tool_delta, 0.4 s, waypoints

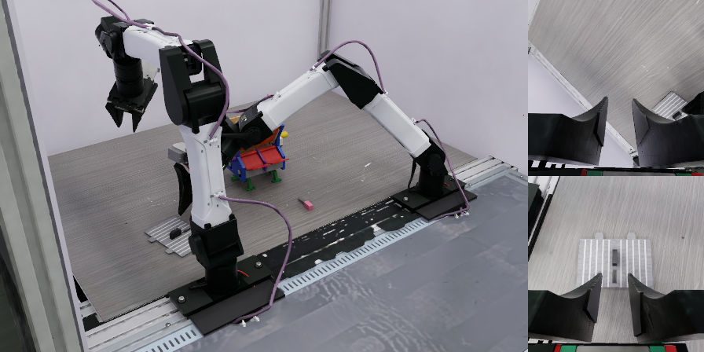R -169 695 1032, -58 49 -64, -74 0 67, 35. L -310 535 1159, -13 85 51, 95 25 -17, 35. Camera 745, 0 50 86, 100 0 0

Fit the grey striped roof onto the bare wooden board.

R498502518500501499499 L500500500500500500501
